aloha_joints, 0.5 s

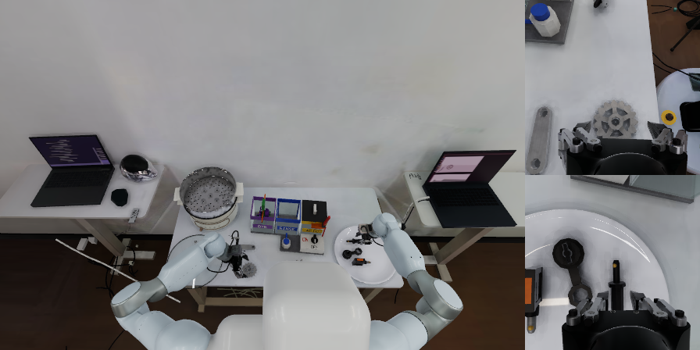R joints -13 35 -30 64 -12 -3 -60, 564 -440 50, 25 11 -96, 97 -1 25, 32. L joints 22 -40 34 -91 -4 27 59, 413 126 38, 0 -42 -91, -100 2 -1, 85. Camera -68 36 1339, 64 1 -77, 1 -100 -1
[0.392, -0.706, 0.589, -1.596, -0.073, 0.475, 1.029, 0.95, -0.230, 0.613, -0.517, 1.113, -0.210, -0.059, -1.043, 0.36]

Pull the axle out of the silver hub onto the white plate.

[0.418, -0.580, 0.643, -2.128, 0.304, 0.603, 0.725, 0.96, -0.445, 0.346, -0.388, 1.605, 0.133, -0.304, -0.884, 0.44]
